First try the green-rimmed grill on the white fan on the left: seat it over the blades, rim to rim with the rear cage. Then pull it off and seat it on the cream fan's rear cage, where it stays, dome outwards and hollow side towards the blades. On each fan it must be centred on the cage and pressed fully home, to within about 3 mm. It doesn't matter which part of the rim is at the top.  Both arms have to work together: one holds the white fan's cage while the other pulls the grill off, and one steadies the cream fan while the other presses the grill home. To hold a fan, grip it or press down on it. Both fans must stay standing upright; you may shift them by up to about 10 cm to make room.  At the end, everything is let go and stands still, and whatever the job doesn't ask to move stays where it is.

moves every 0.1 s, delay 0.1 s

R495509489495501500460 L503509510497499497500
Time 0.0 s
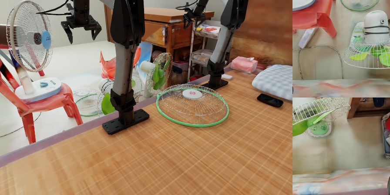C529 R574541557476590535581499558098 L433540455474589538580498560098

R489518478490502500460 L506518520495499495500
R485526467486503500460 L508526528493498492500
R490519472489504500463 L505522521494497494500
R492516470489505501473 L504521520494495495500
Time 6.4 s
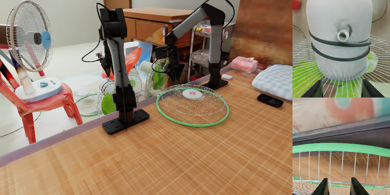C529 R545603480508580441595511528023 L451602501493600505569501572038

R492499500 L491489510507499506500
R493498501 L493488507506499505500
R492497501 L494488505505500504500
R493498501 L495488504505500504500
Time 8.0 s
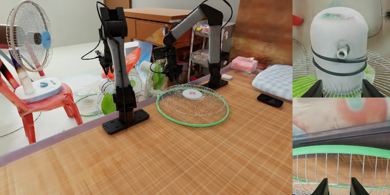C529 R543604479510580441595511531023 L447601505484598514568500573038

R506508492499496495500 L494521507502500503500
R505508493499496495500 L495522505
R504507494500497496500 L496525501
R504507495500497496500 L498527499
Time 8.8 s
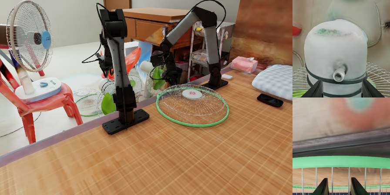C529 R545609475521578441593502536023 L445605509481596519568499573038

R502506498500499496495 L501518495496501499500
R503506498500499496500 L501518494496501499500
R503506498500499496500 L501518494496501499500
R503505499500499497500 L501515494496501499500
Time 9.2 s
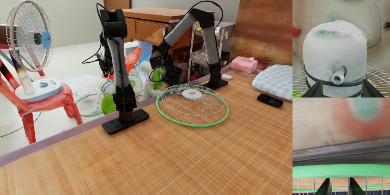C529 R545611474524577441593500537019 L445607508481597518569500573038

R503504499500499497481 L501509497
R503502500500500498481 L500502499
R503501500500500498484
R503501500500500498484
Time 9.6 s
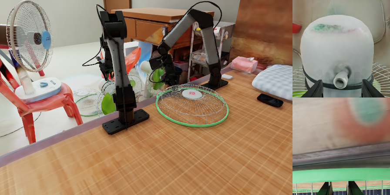C529 R545612474525577441592499538016 L445610507482597516569501572038

R503501500500500498484
R503501500
R503501500
R503501500
R503501500
R503501500
R503501500
R503501500
R503501500
R503501500
R503501500
R503501500
R503501500
R503501500
R503488499504499501490 L498501500
R502474499508497504490 L497503499500499499500
R501460498512496507490 L497504500
R498448500515495511490 L497505500
R494447503514496513490 L498506501499499499500
R493446504514497514490 L499506501499499499493
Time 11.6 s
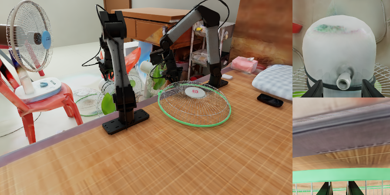C529 R545602472523584451590501544016 L445610507482597516569501573038

R493447505513497515490 L499506501499500499493
R493451504512497514490 L499506501
R492449505512496517490 L499507501
R491447505512496518490 L499507501
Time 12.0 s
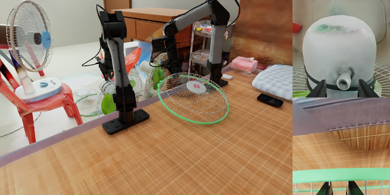C529 R544590473516591462588504548016 L445610507482597515569501573032

R491451505510496518490 L499506502
R489448506511496520490 L499503502500500500493
R489446507511496521490 L499499503501500500493
R489450506509496520490 L499497504
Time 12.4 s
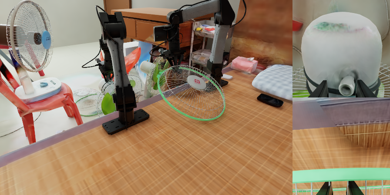C529 R542580473508596472584508553016 L444612506483598513568502573027

R488447507509496522490 L500498504
R488445508510495523490 L500498504
R489449506508495521490 L500498504
R488445506508495523490 L500498504501500500475
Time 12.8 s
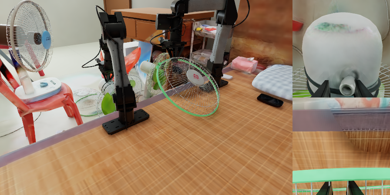C529 R539567474495598483579514559016 L444612506483598513568502573025

R488443507509495524490 L500498504501500500475
R490447505507495522490 L498501501501499501487
R489443506507494524490 L497501500500499501488
R488441509508494525490 L497501500500499501488
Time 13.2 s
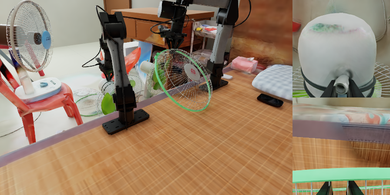C529 R536558476485598491575517564016 L445611507484598514569501572013

R489447507507495523490 L497501500500499501488
R488444508508495525490 L497501500
R487442510510495526490 L498501500
R488448509507496524490 L498501500
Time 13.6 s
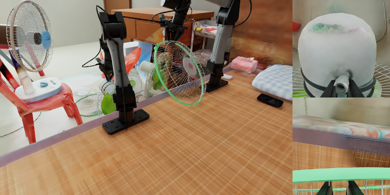C529 R534547478472596500567520571016 L445611507484598514569501572013

R485445511509496526490 L497501500
R483444514511496526490 L498501500
R479439517515495529490 L498501500
R475438520517496530490 L498501500
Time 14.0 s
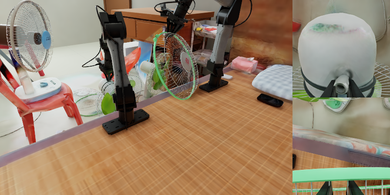C529 R531536480458590508560521577016 L445611507484598514569501572013

R471445522520497528490 L498501500
R467447524522498527490 L498501500
R462453525523500526490 L498501500
R459456526524502525490 L498501500
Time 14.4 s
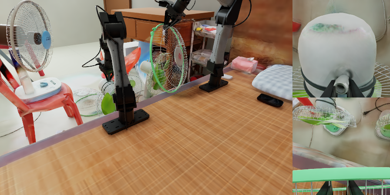C529 R526531485449584522554511583016 L445611507484598514569501572013

R457468525524504523490 L498501500
R456481524524506521490 L498501500
R464483519519506519490 L498501500
R468488513514507519490 L498501500
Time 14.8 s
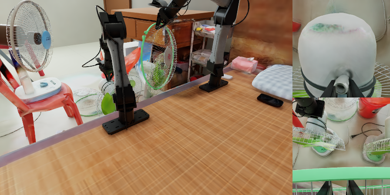C529 R515535491446574542553491584016 L445611507484598514569501572013

R471490508511507520490 L498501500
R472497505510508520490 L498501500
R478487505507507519490 L498501500
R478488503505507520490 L498501500
